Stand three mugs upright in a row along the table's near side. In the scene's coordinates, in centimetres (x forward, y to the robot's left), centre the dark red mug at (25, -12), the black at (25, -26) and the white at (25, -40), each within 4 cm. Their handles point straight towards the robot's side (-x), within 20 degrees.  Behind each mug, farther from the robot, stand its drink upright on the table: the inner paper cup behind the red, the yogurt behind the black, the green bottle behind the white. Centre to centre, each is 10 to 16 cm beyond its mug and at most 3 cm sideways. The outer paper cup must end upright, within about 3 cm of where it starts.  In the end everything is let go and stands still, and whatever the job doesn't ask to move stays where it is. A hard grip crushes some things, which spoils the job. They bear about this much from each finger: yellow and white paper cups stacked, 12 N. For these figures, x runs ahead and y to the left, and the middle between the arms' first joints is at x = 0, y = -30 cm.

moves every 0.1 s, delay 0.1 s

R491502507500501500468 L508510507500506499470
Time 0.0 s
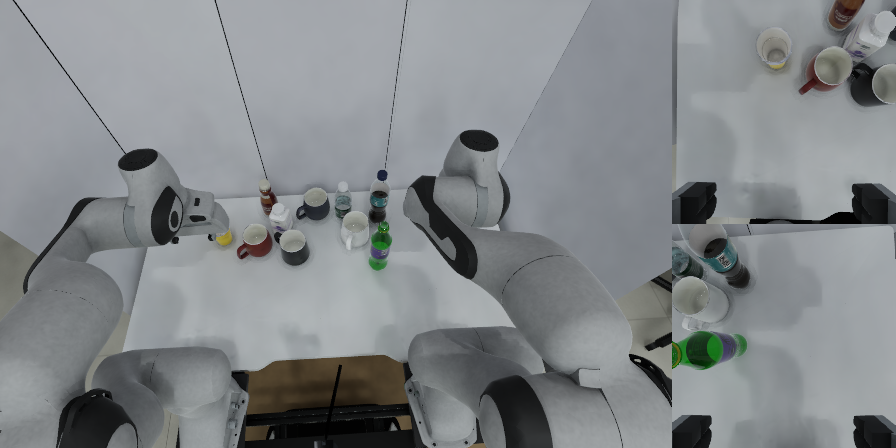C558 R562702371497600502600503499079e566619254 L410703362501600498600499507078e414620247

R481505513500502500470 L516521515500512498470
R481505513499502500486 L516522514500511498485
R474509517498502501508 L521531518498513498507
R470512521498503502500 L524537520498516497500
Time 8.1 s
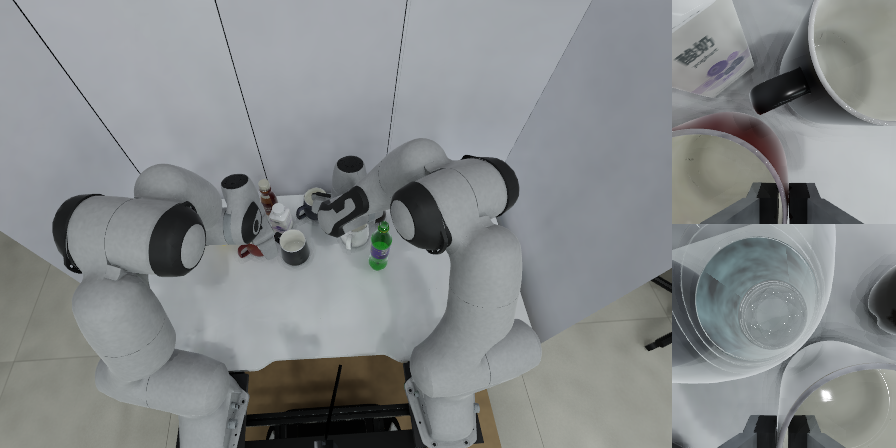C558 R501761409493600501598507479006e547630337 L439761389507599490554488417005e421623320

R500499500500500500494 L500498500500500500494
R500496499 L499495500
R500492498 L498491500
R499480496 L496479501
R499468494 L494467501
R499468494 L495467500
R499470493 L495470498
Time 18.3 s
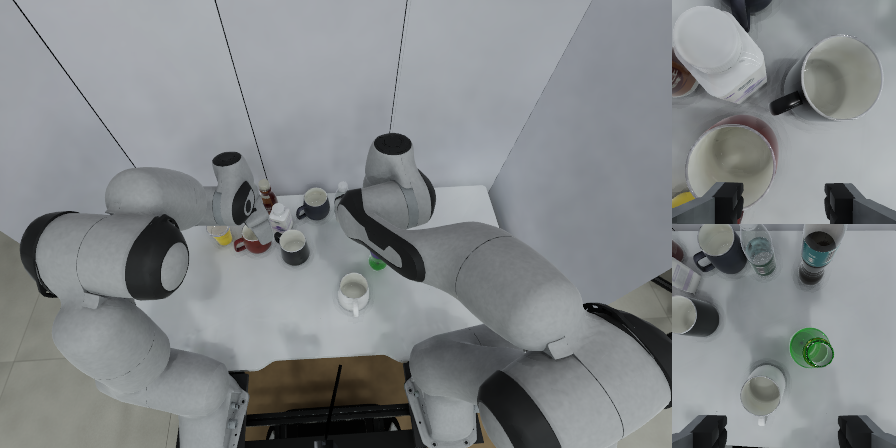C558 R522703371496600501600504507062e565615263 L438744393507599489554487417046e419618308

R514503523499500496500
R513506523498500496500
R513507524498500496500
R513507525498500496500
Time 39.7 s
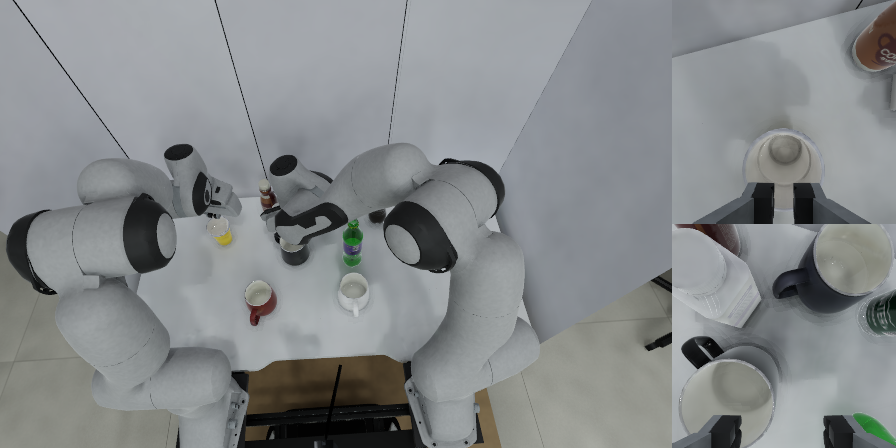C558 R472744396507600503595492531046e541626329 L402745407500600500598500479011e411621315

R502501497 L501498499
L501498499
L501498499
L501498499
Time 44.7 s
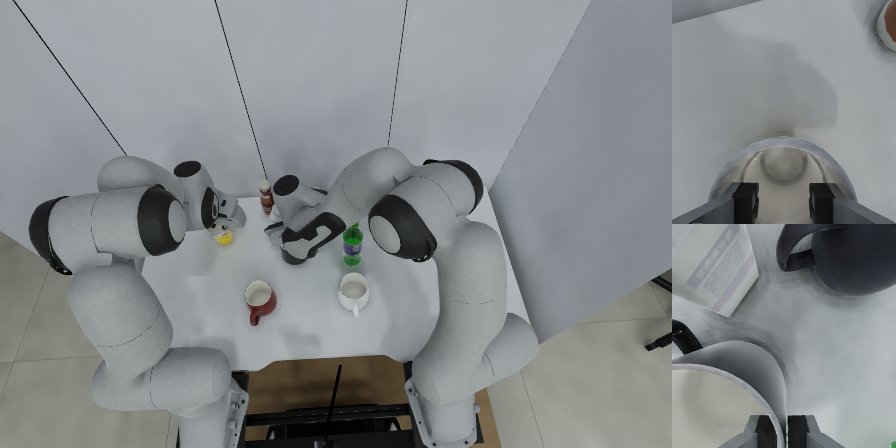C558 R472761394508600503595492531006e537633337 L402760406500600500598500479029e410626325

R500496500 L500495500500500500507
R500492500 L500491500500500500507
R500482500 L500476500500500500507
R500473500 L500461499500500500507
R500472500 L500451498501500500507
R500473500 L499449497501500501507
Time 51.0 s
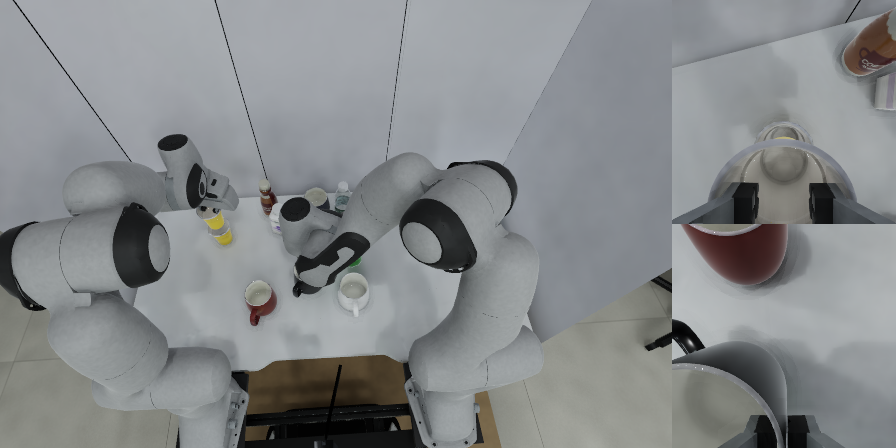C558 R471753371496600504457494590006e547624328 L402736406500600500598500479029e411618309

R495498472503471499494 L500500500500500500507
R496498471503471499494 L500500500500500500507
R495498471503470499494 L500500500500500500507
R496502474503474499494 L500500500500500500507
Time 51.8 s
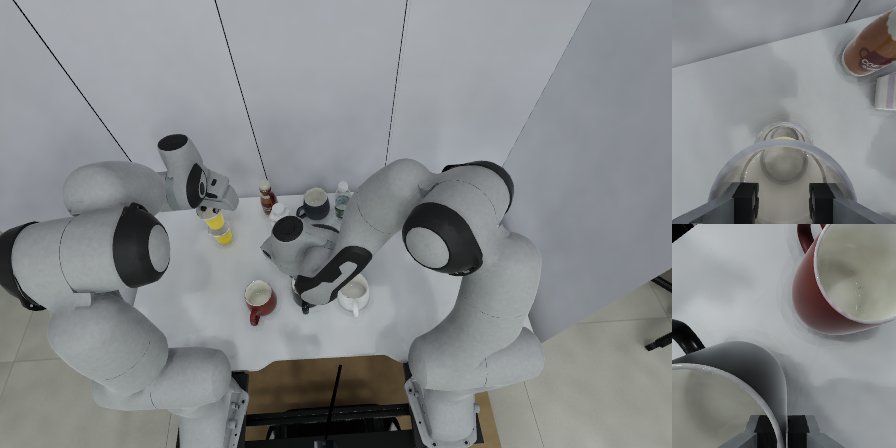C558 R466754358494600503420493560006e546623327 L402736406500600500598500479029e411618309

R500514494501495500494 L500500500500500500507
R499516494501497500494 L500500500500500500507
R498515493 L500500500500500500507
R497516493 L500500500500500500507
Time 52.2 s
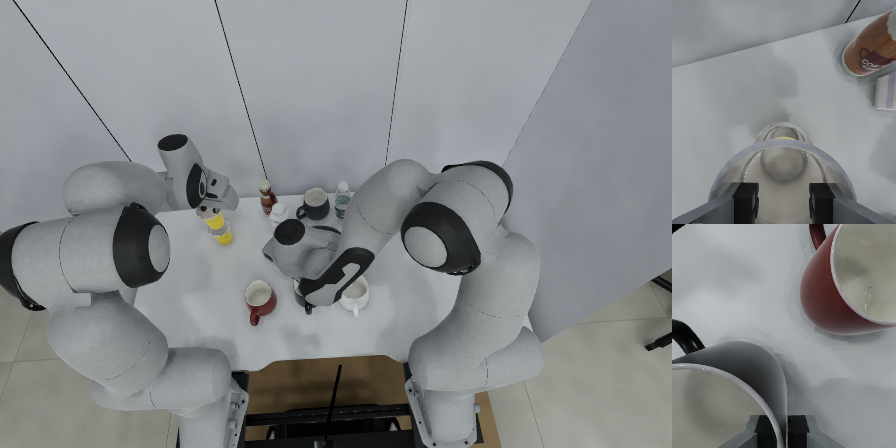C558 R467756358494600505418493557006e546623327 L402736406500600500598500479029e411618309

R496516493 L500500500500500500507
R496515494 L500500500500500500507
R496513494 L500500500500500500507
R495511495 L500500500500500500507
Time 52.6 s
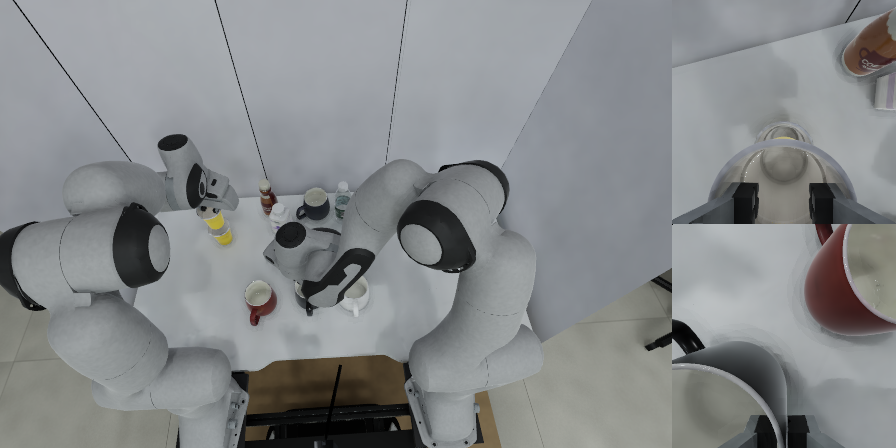C558 R468758357494600505418493557006e545624328 L402736406500600500598500479029e411618309

R495509495 L500500500500500500507
R495508495 L500500500500500500507
R494507496 L500500500500500500507
R495507496 L500500500500500500507
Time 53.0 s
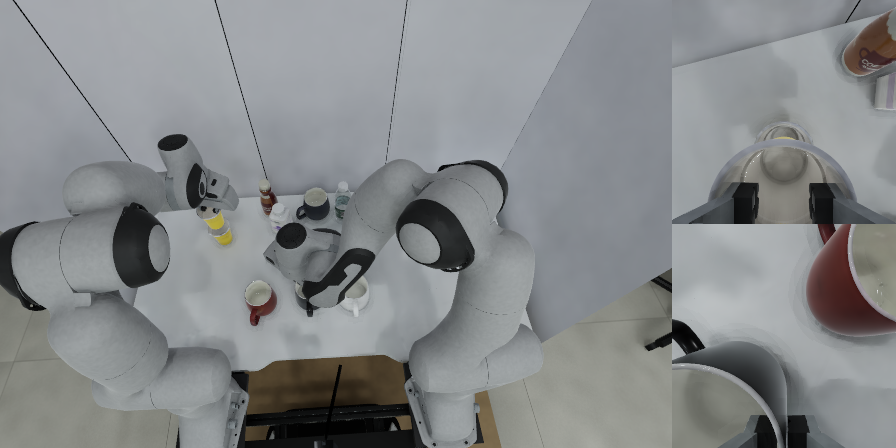C558 R468759357494600505418493557006e545625329 L402736406500600500598500479029e411618309

R495507496 L500500500500500500507
R496505498 L500500500500500500507
R497503500 L500500500500500500507
R498500502 L500500500500500500507
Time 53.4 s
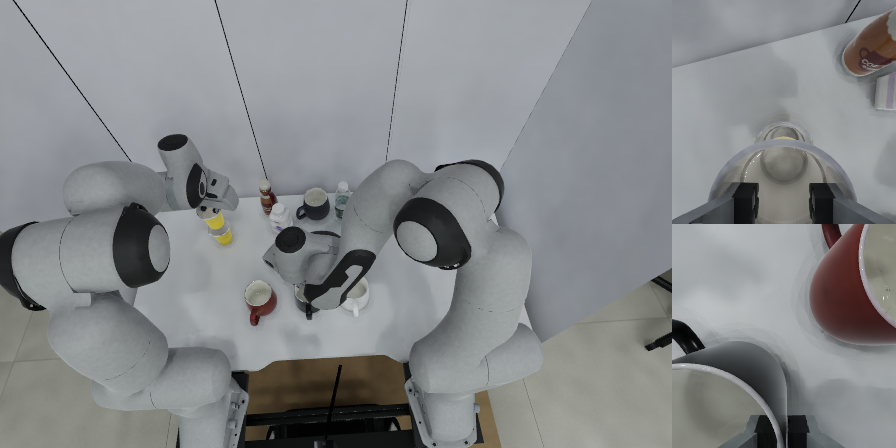C558 R467760356494600504418493556006e544626330 L402736406500600500598500479029e411618309

R499499502 L500500500500500500507
R500498501 L500500500500500500507
L500500500500500500507
L500500500500500500507
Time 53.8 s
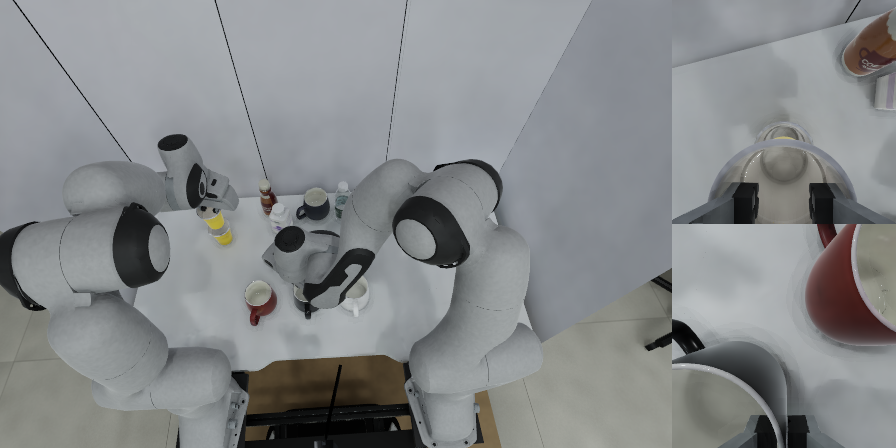C558 R466761356494600504418492556006e544626331 L402736406500600500598500479029e411618309

L500500500500500500507
L500500500500500500507
L500500500500500500507
L500500500500500500507
L500500500500500500507
L500500500500500500507
L500500500500500500507
L504500497500496500507
L509500493500492500507
L513500489500489500507
L516500486500488500507
R501499500500500499528 L521498480500484500507
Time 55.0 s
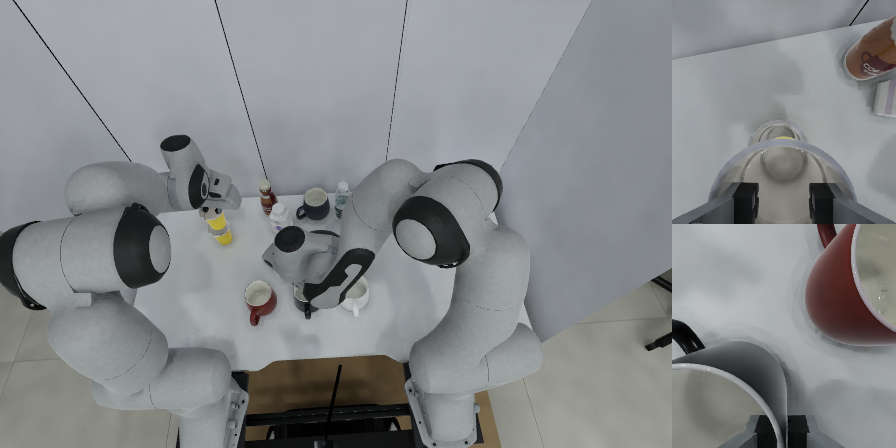C558 R466761356494600504418492556006e544626331 L405736405500600500599500487029e412618308

R502499500500500499528 L525496475500480500507
R502499500500500500524 L529494470501477500507
R502499501 L531492468501476500507
R502490501 L531494466501475500507
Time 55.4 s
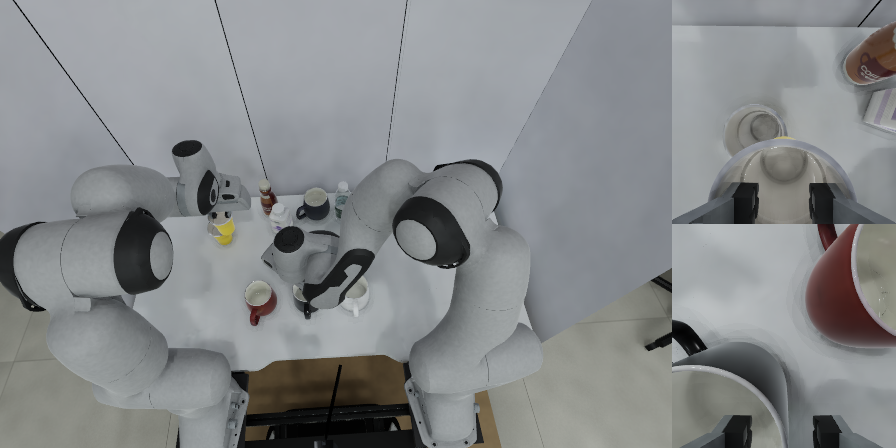C558 R466760356494600505417492556034e544626331 L412738401500600499600500509029e413617306

R502481500 L530497466501475500507
R506468500 L527505468501476500507
R510458500499502499500 L526512469501477500507
R514463500 L519512475501482500507
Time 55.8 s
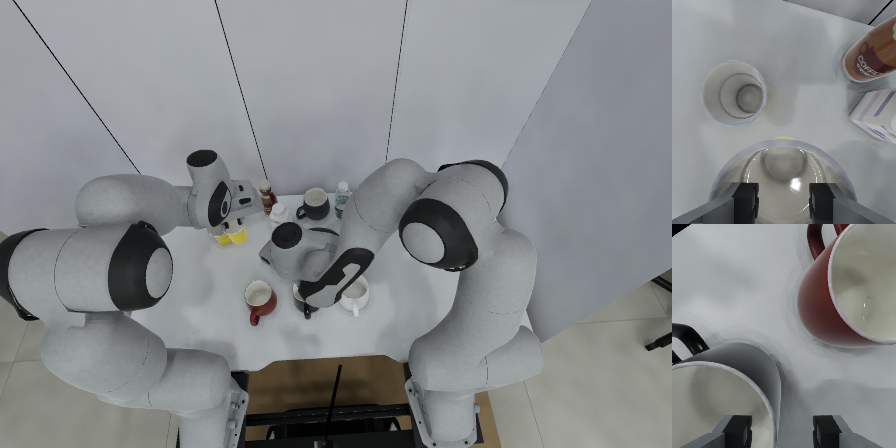C558 R465755356493600504418492556034e546624328 L422739394500600499594500535029e415616302

R524466500500504499500 L519518475501482500507
R532471500500507499500 L521522476501481500507
R531479500500506499500 L517519480501484500507
R536479503502508498500 L521523479500482500507
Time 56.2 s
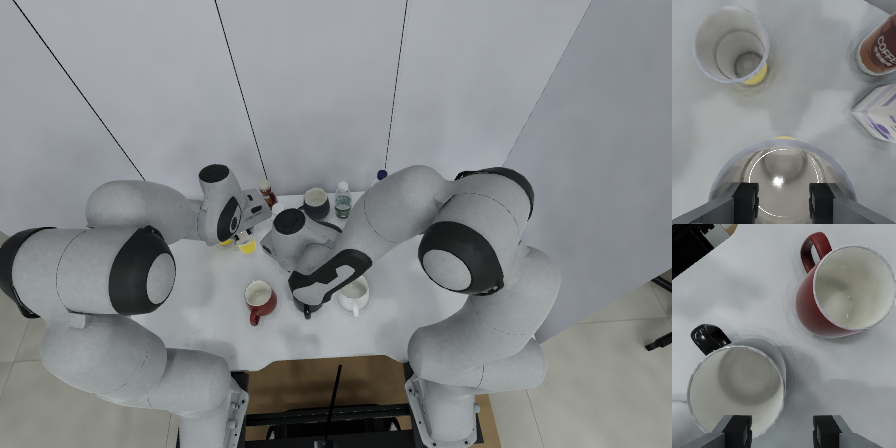C558 R469744357494600502421493560034e549617315 L428745387500600500585500553029e416616302

R539476504502509498500 L524526479500480500507
R542473505502511498500 L524528480500480500507
R545469507504511497500 L522529481500482500507
R545467507505512497500 L514529487499489500507
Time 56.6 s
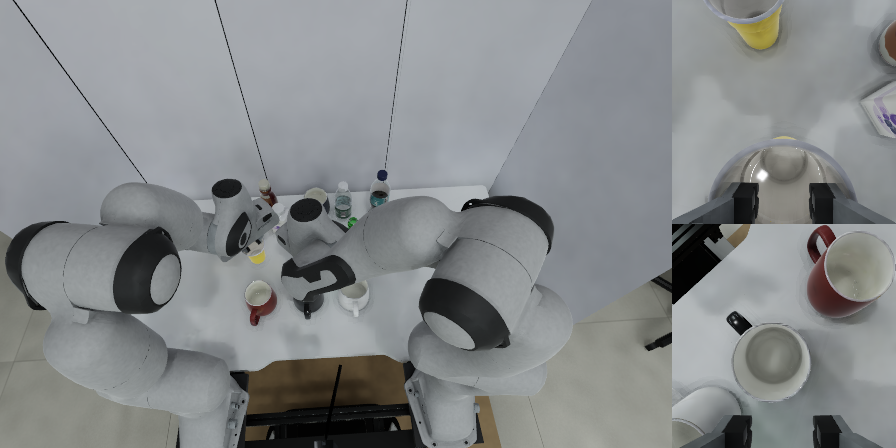C558 R479738358495600499427497568034e547614296 L435751382500600501573499569029e418616304

R542467506505512498500 L507528493499494500507
R540469504503511500500 L502524498499497500507
R539472503502511501500 L500520500500499500507
R538475502501511502500 L500514501500499500507
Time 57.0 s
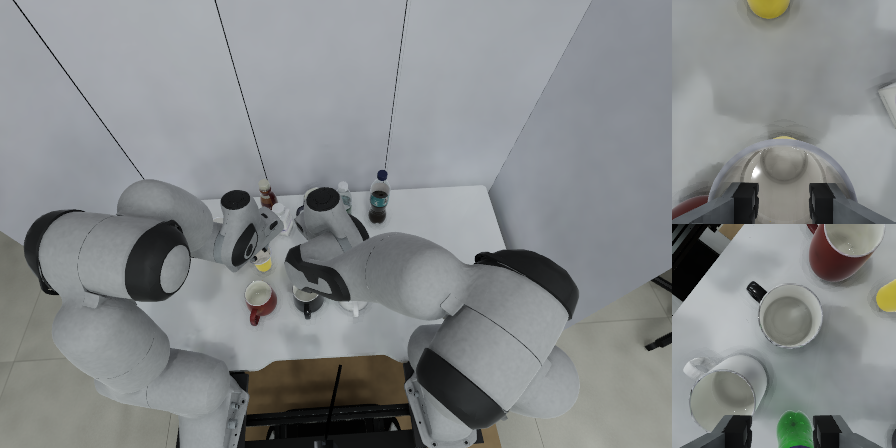C558 R492730361499600502436498577034e546614276 L438758379500600500567500574029e419618309

R538477502501511502500 L500509502500500500507
R537478502501511502500 L499505502500500500507
R537479501500511502500 L499503503500500500507
R536481500500511503500 L499502503500500500507
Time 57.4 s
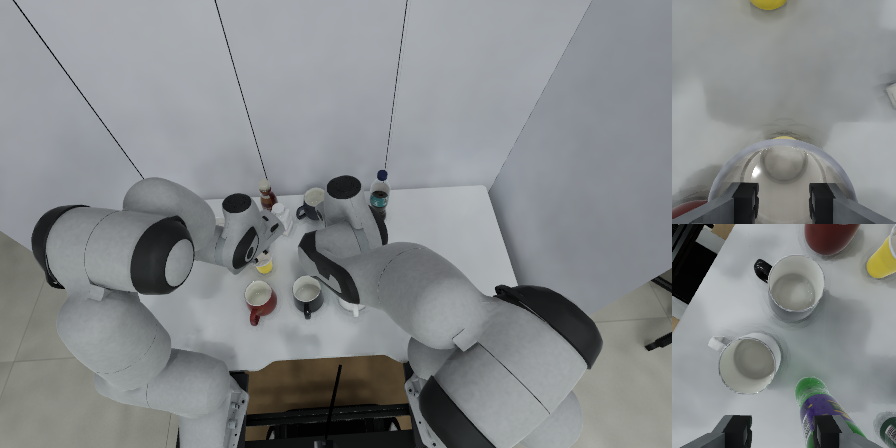C558 R504723363501600502446499584034e547616266 L438760379500600500567499574029e420619311

R536482500500512503500 L499502502500500500507
R536484501501512503500 L499502502499500501507
R537485502501512503500 L499503502499500500507
R532488502501511502500 L499502502499499500507
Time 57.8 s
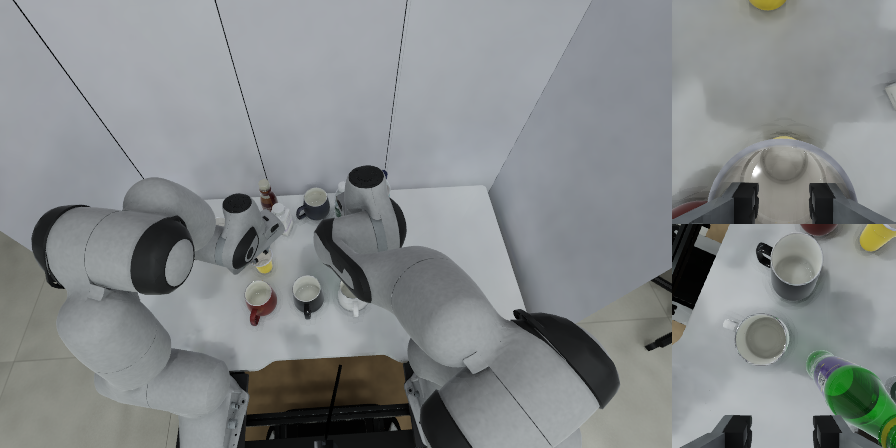C558 R515718365502600501457500590034e548618260 L438760379500600500567500574029e420619312

R527490502501510502500 L499502502500499500507
R526492502500509502500 L500501502500500500482
R526493502500509501500 L501500501500500500482
R526493502500509501500 L501500500500500500488
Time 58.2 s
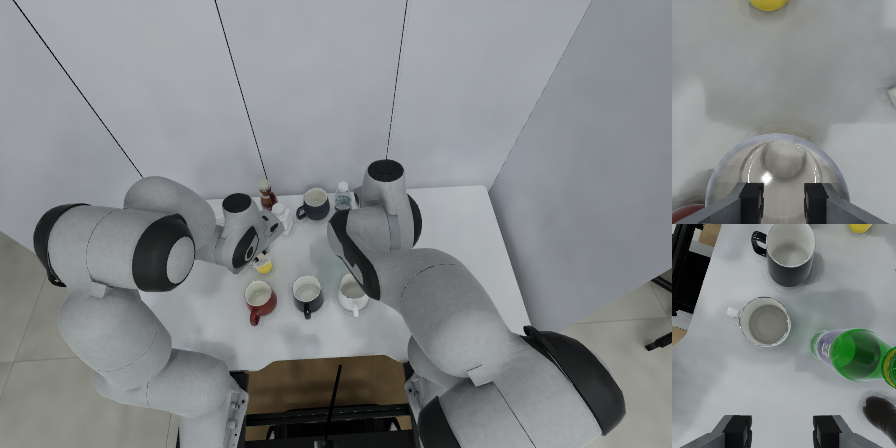C558 R523716366501600501465500594034e547619257 L438761379500600500567500574012e420619313

R520495502501506501500 L501500499500500500508
R517495502501505500500
R500500500500500500500 L500500500
R500500500500500500500
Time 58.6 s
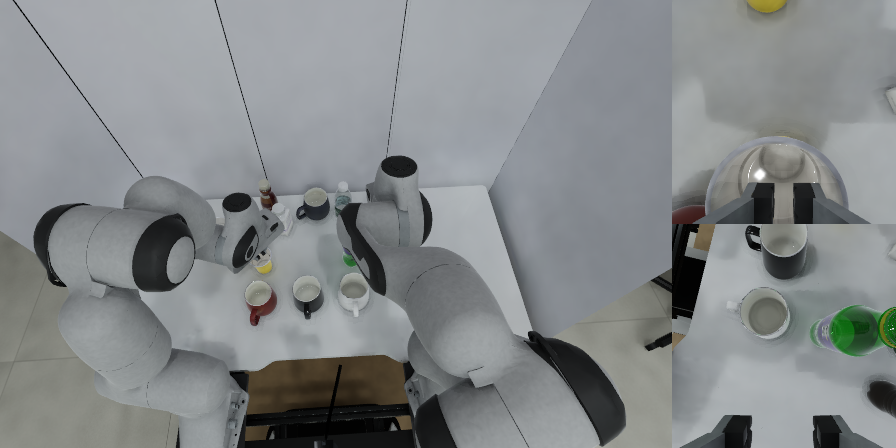C558 R528715366500600500471500596034e547620256 L438761380500600500567500574010e420620313

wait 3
R514498501500504500500 L500493499
R529496502500509500500 L499486498
R537494503500511500500 L499482498
R531495502500508500500 L501469503499498500500
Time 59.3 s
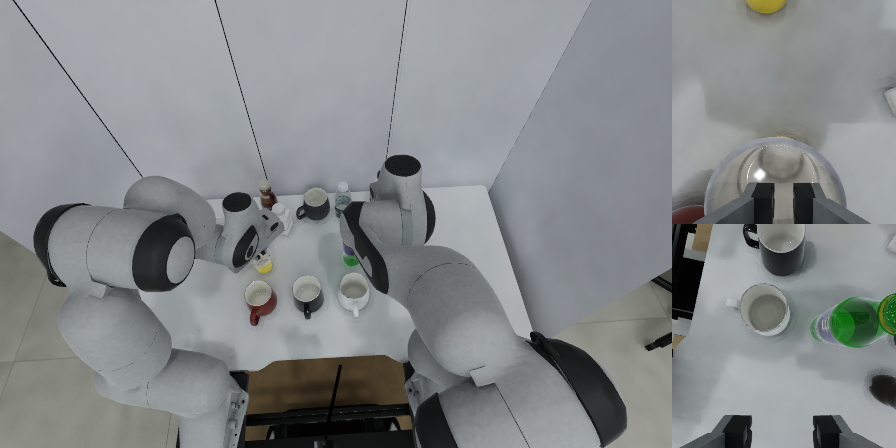C558 R531714367500600500476500597034e547620256 L438760380500600500567500574010e420619312

R520496501501505499500 L504457508499496500500
R509497499 L506446513500494500500
R504498498 L507452510501494499500
R504498498 L509456513501492499500
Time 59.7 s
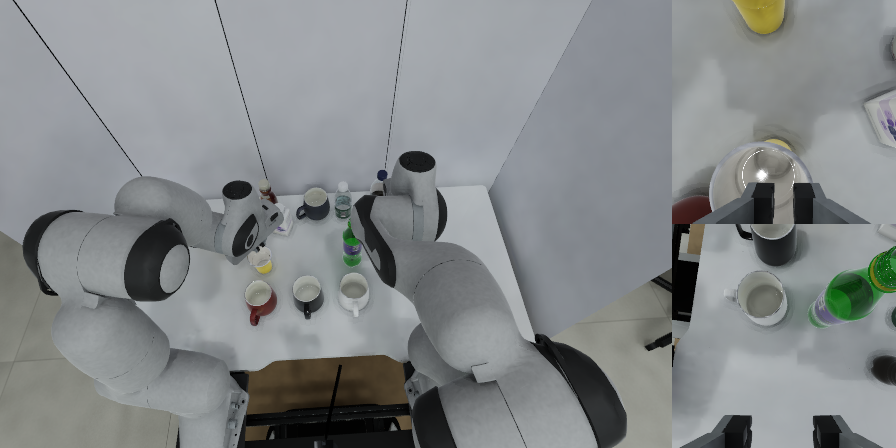C558 R537714368499600499481500598034e547620256 L438752384499600500565501576010e419618308

R504499498 L512461517500489499500
R503499499 L514464522499487499500
R502499499 L517468529499486498500
L519471533499485498500
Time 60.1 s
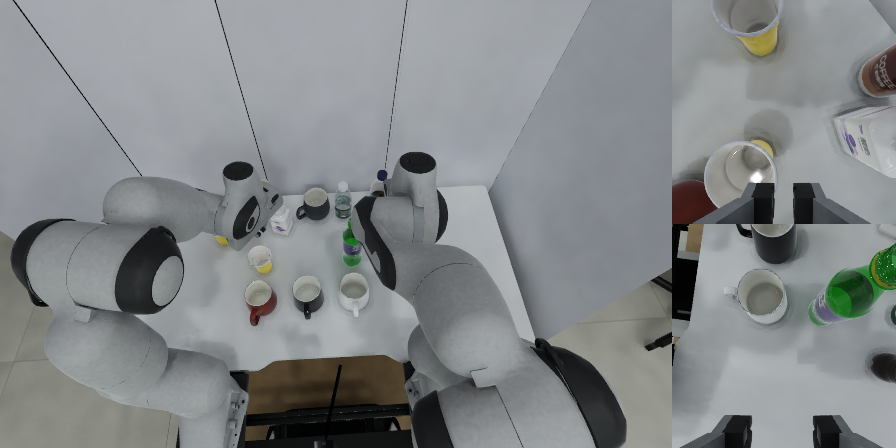C558 R537713367500600500481500598034e546620255 L441742391498600501556500583010e419616304

L521476536498485498500
L519485529498488498500
L519494529497489498540
L519501527497490498540
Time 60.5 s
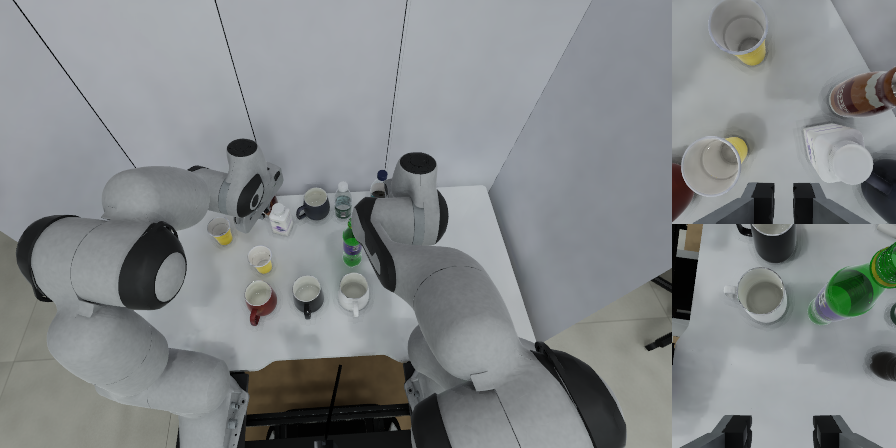C558 R538713367500600501481499598034e546621254 L444734402499600502544499590017e419617306

L518503525497490499540
L518503522498491499531
L516501518498493499519
L514500514498495499506
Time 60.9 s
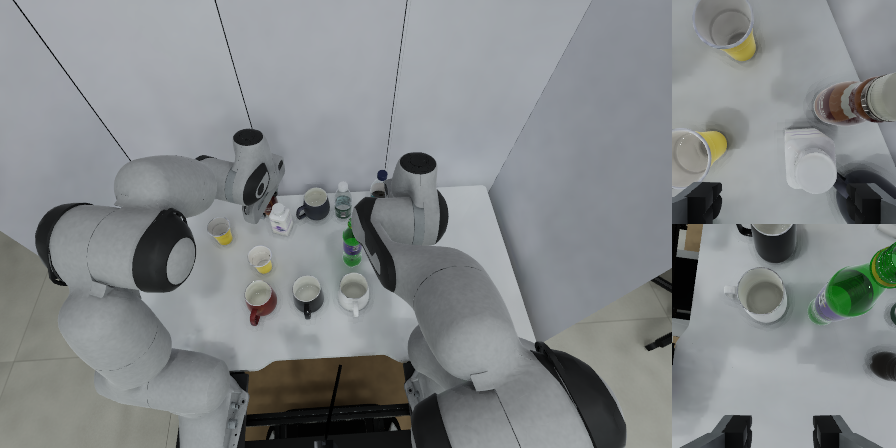C558 R538713367500600501481499598034e546621254 L447735410499600501534499594074e420620313

Re495501502 L512498511498496499500
Re494501502 L510497506499497500500
L509497505
L509498504499498500500
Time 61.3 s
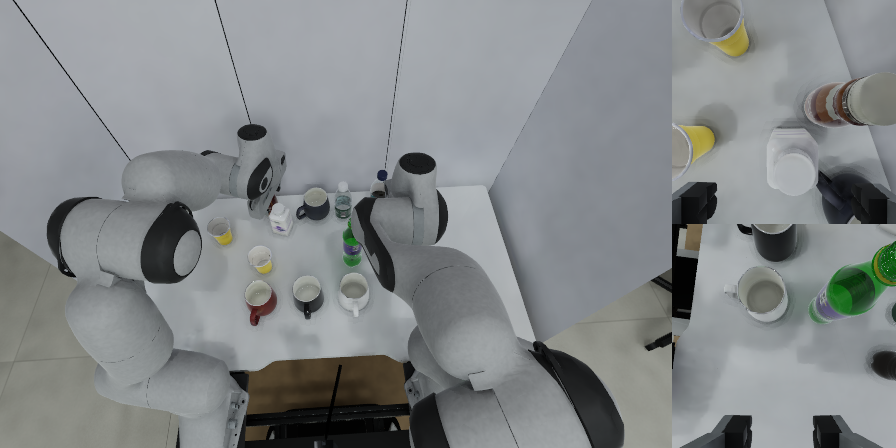C558 R538714367501600500481500598034e546621254 L448736414500600501530499596077e421622317

R498499501 L509498505499498500500
R498498501 L509499506498497500500
R498498501 L508498505
R498498501 L507498503
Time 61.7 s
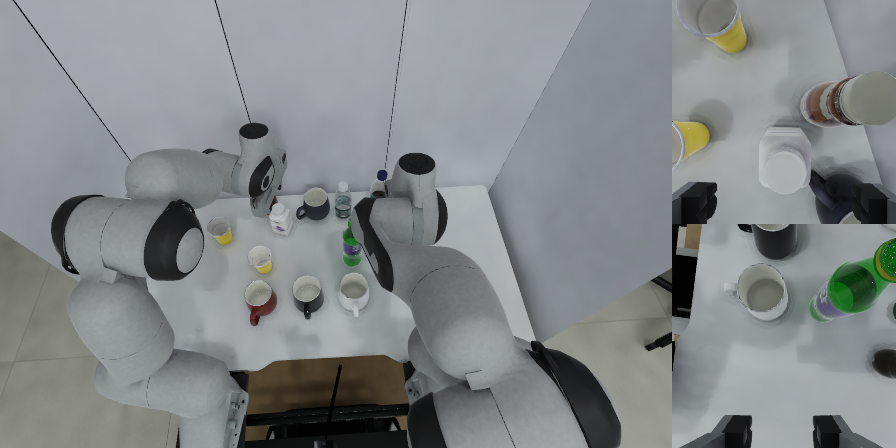C558 R538714367502600500482500598034e545621255 L449736416500600501527499596077e421622318

R498498501 L506497500
R498499501 L505496499
L505496498
L505495498
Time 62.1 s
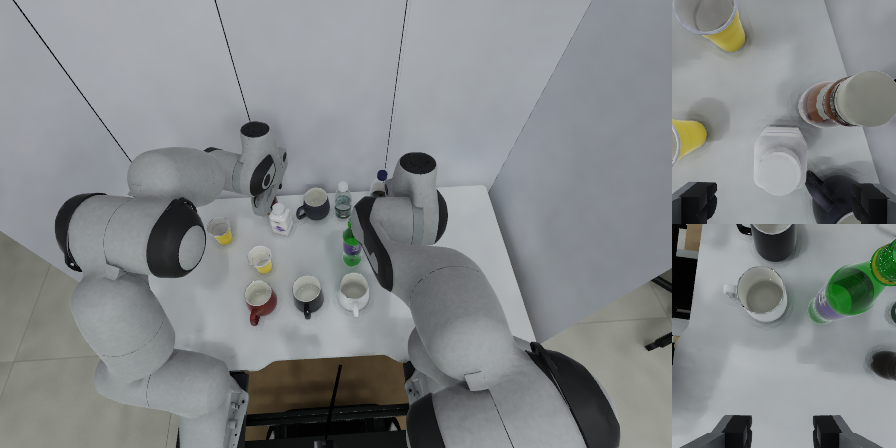C558 R538713367501600501481500598034e545621254 L450737417500600500526500597077e422623320

L505496498
L503497498
L501498498
L499499498
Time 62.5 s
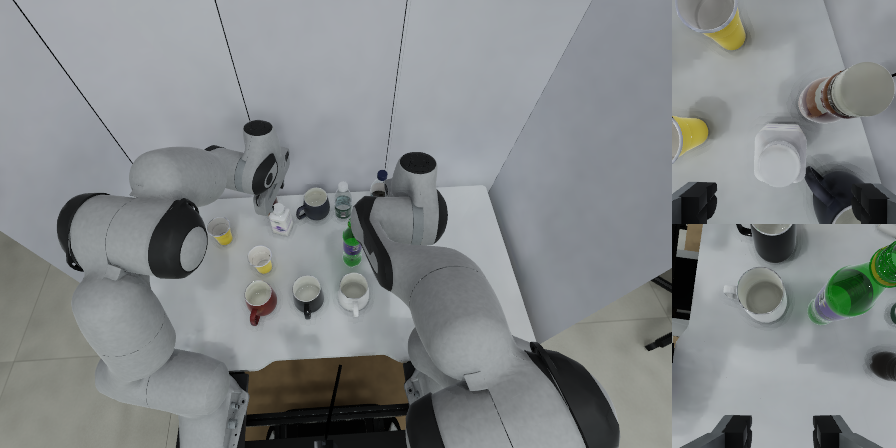C558 R538713367500600501481500598034e545621254 L451736416499600500527501596077e422623320

L499499499
L499499499
L500499498
L501498498
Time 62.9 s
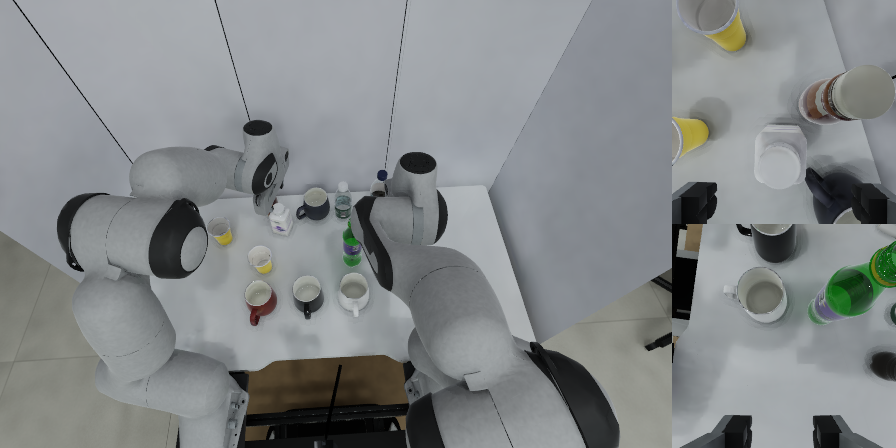C558 R538713367500600501481500598034e545621254 L451736417499600500526501597077e422623320

L501499498
L500499498
L500499498
L500499498
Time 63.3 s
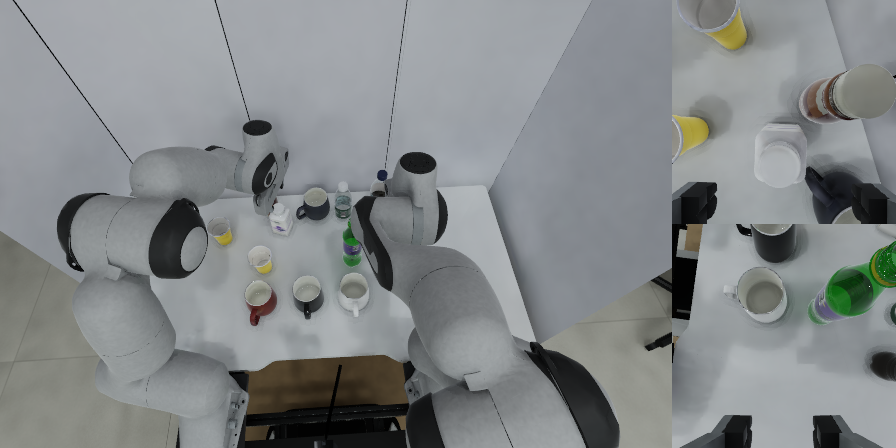C558 R538713367500600501481500598034e545621254 L451736416500600499526501597077e422623320

L500508499501502500500
L500517500
L500532501501503500500
L500545502501504500500
L500553504501504500500
L500552503501503500500
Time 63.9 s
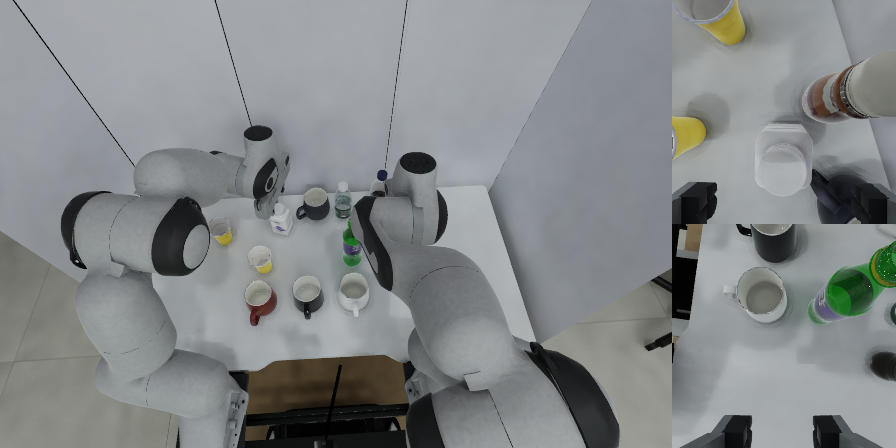C558 R538713367500600501481500598034e545621254 L451742415500600499527501596077e423625322

L499546503
L498534502
L497524501502502501500
L497515502502502501500
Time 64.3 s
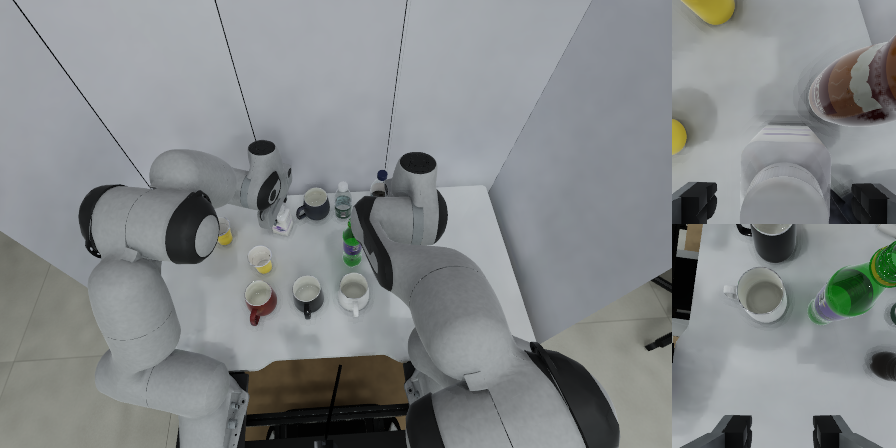C558 R538713367500600501481500598034e545621254 L451754415501600498527502596077e424629328

L498509502502502501500
L498507503502503501500
L499507503502503501500
L499507503502502501500
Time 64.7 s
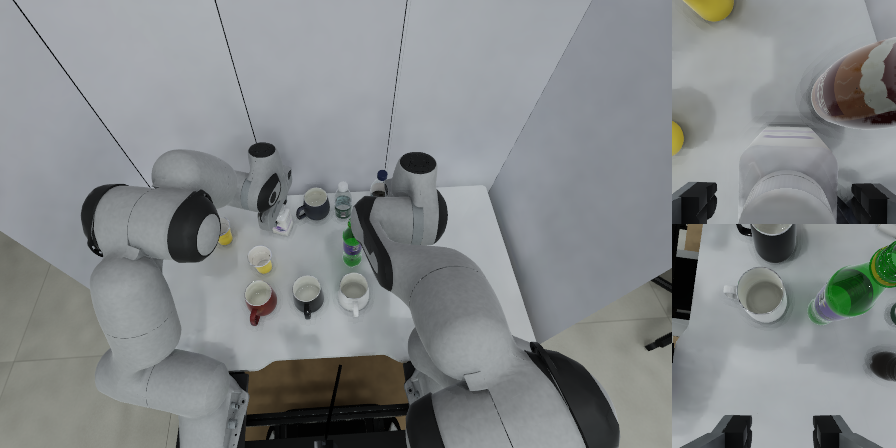C558 R538713367500600501481500598034e545621254 L451755415501600498527502596077e424629329

L499507503502502501500
L498507503502502501500
L498506502
L498504501501501501469
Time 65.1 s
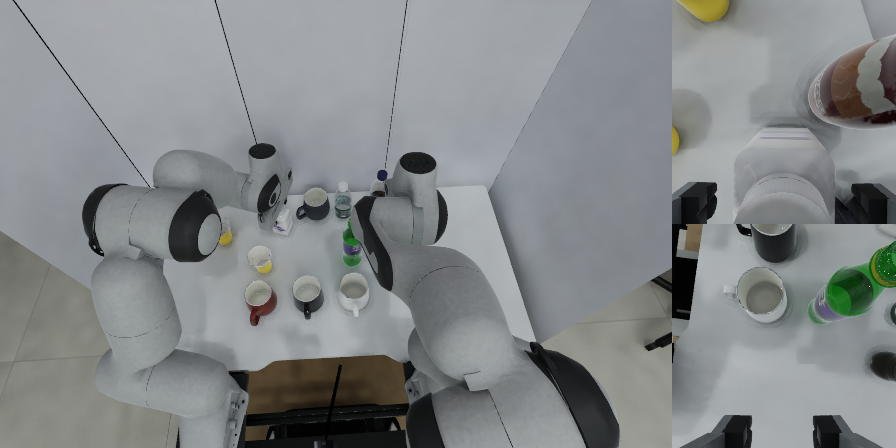C558 R538713367500600501481500598034e545621254 L451756415501600499528501596077e424630329

L499502501501501500469
L500500500500500500484
L500499500500500500492
L500499500500500500492
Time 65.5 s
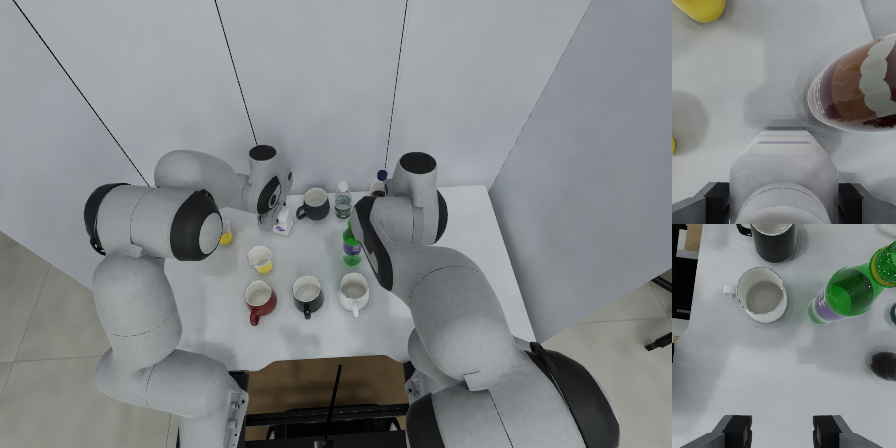C558 R538713367500600501481500598034e545621254 L451757415500600500529500596055e424630330

L500499500500500500492
L500495500
L500492500
L500480500
L500468500
L500468500
L500470499
L500476498
L500483497
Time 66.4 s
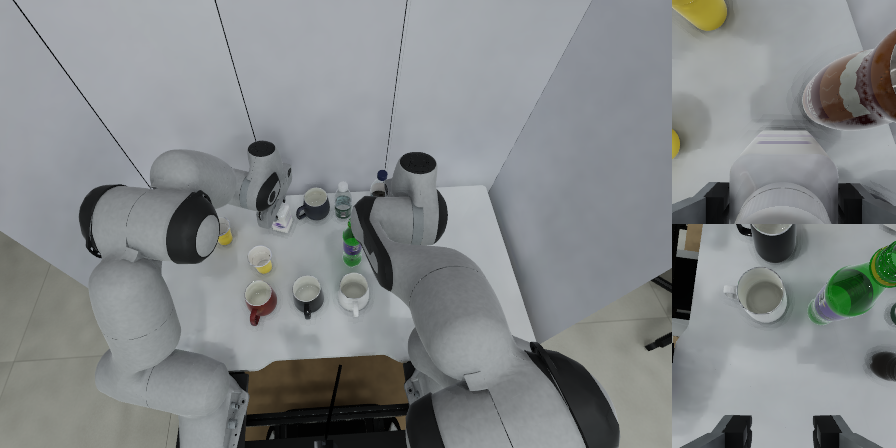C558 R538713367500600501481500598034e545621254 L451752416500600501529499596055e424629328

L500488497
L501493498
L501498498
L501501498
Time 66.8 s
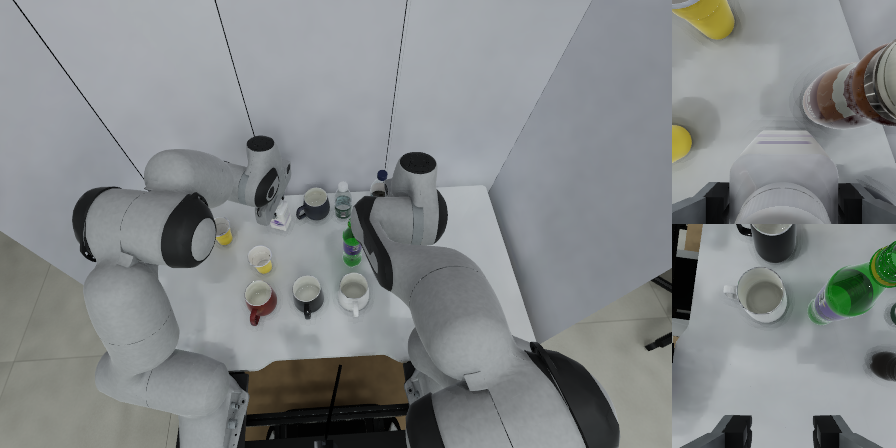C558 R538713367500600501481500598034e545621254 L450748416499600500529500596055e424627325

L501502498
L502502499
L502502499
L501501499
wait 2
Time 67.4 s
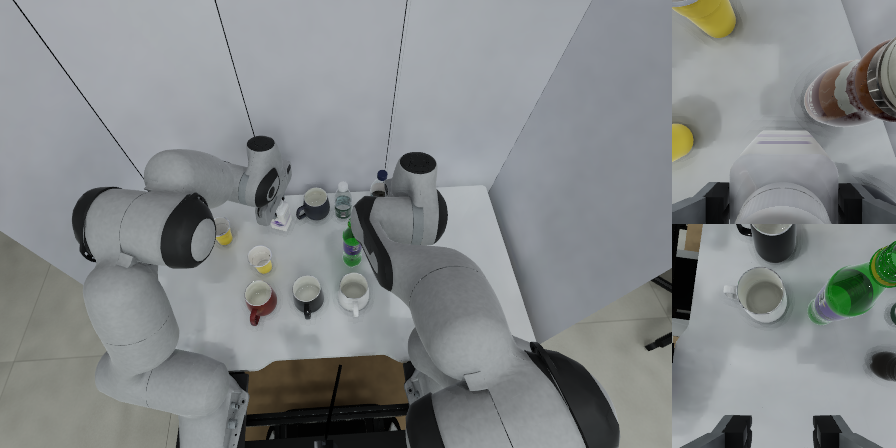C558 R538713367500600501481500598034e545621254 L451748415500600499529501596055e424627325

hold
hold
hold
L505500491501504500490
L511500481501508500490
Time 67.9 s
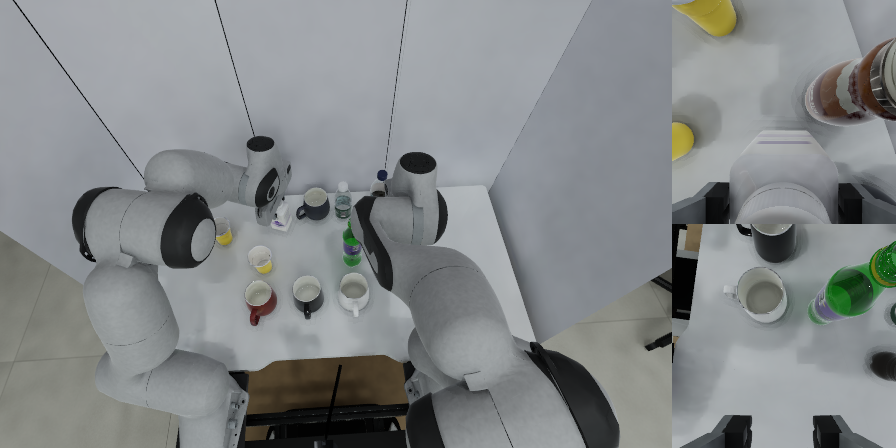C558 R538713367500600501481500598034e545621254 L451749415500600499530501596055e424627325

L518500469501513500490
L522498460501516500490
L519496464501514500490
L518494463502514501490
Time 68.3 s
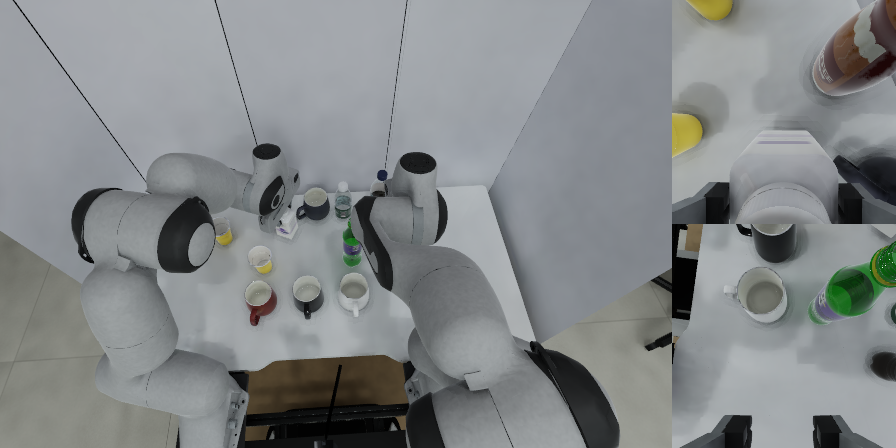C558 R538713367500600500481500598034e545621255 L456750408501600498541502591055e424625323

L518494462502515501490
L515495468503514501490
L517495465503515501490
L518496463503516501490
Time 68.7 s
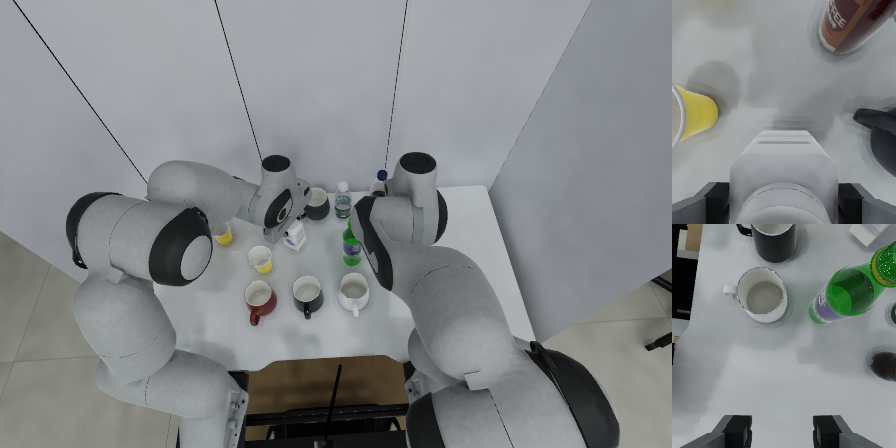C558 R538713367500600500481500598034e545621255 L463750397501600498553501585055e425623318

L515496468503514501490
L515498469503514501490
L513500472503513501490
L512501475502512501490
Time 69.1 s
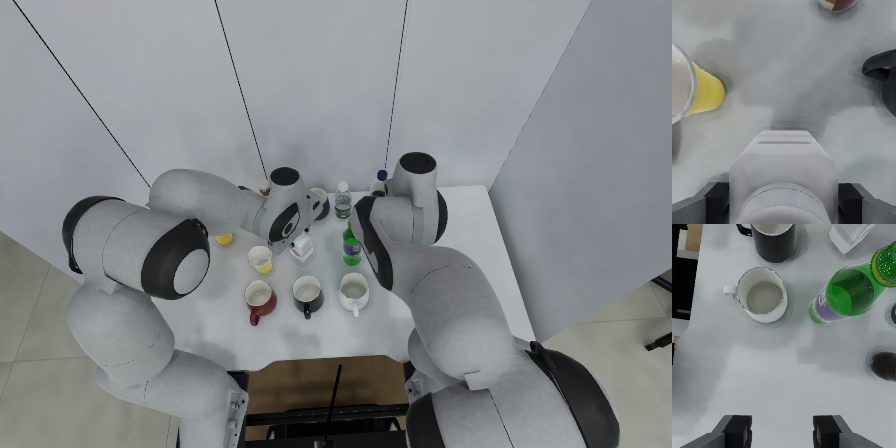C558 R538713367500600500481500598034e545621255 L469750388501600498565501576055e426621313

L510502479502510501490
L508501484503508501490
L505503491503506501490
L502504496503504501490
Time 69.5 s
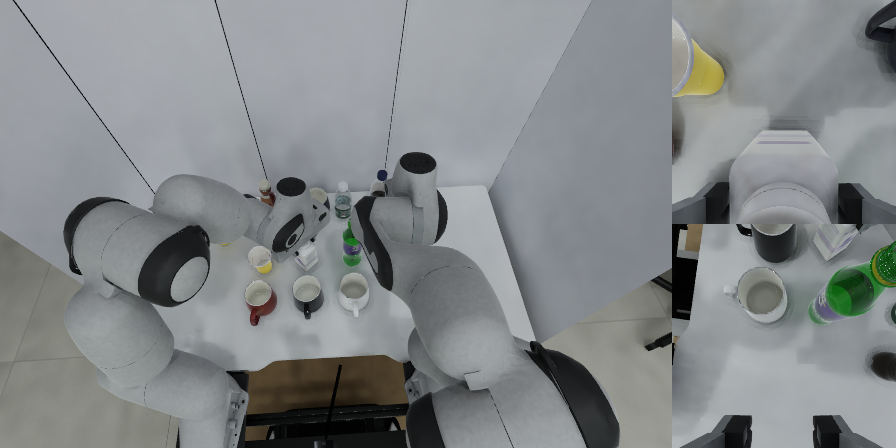C558 R538713367500600500481500598034e545621255 L473752381501600497571501570055e427620312

L500506500503503501490
L500508502503502501490
L500507502503502501490
L501509503502502501490
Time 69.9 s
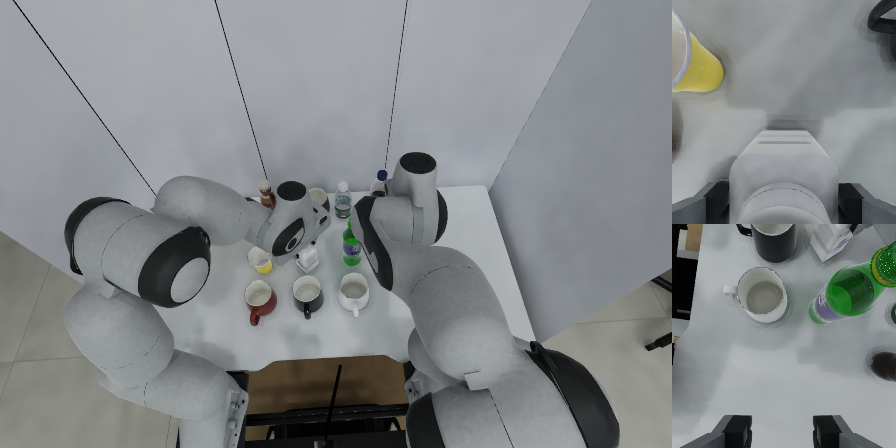C558 R538713367500600500481500598034e545621255 L473753380501600498572500569055e427620312

L501511504
L501511504
L501511505
L501510505
